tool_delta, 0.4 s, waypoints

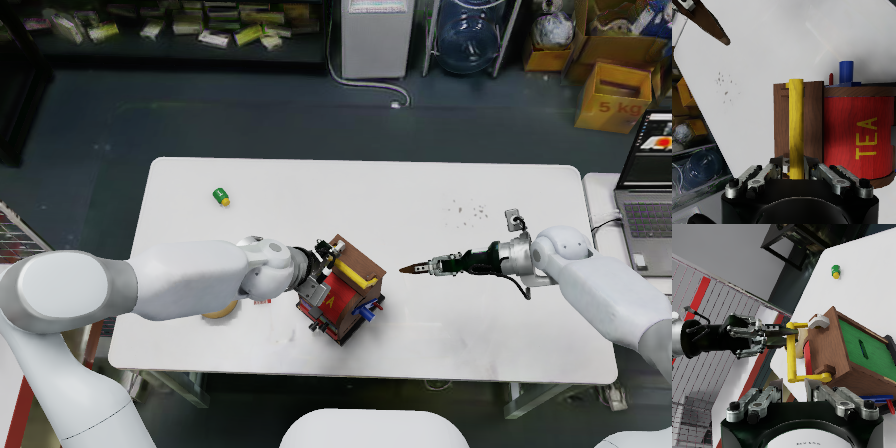R 122 1062 446, -92 39 5, 38 82 43, 24. L -21 1109 492, 38 82 43, -55 57 -61, 23. Camera 1338, -2 89 46, 100 2 0

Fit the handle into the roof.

R501501484500500500501 L500500500500500500499
